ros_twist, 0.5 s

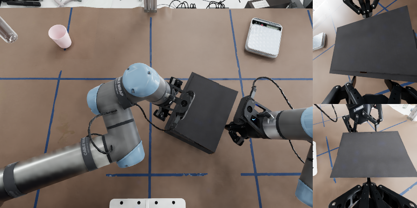R 356 -279 100, 19 36 -91, 89 -46 0, 0. L 451 -96 92, 15 -35 -92, -84 44 -30, 88. Camera 189 -20 792, 35 -1 -94, -1 -100 1

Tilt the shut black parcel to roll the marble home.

right_twist: {linear: {x: 0.004, y: 0.005, z: 0.005}, angular: {x: 0.00, y: 0.00, z: 0.04}}
right_gripper: {position: 0.000}
left_twist: {linear: {x: -0.004, y: 0.008, z: 0.005}, angular: {x: -0.01, y: 0.00, z: 0.03}}
left_gripper: {position: 0.087}
